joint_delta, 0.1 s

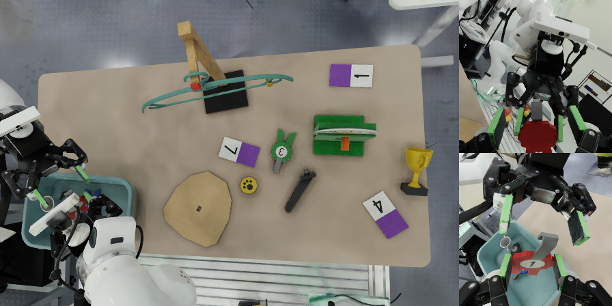R joints 59 3 1 -121 6 183 23, 382 228 303, 44 75 -50, 65 -65 -40, 58. L joints -24 20 36 -99 -72 38 93, 416 219 339, -68 -73 5, -55 56 62, 80. Camera 467 -210 860, 5 19 -98, 1 -98 -19

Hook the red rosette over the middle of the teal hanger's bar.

R500500501500501500499460 L513517499521494487498501
